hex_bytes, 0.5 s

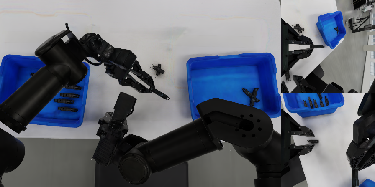R -87 801 28, -3 95 30, 92 14 -37, 29. L 30 736 127, 69 61 -40, -50 0 -86, 13. Camera 851, 0 99 14, 100 0 0

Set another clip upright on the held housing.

7FD7F7803800800800B5E800800800800800800FFF
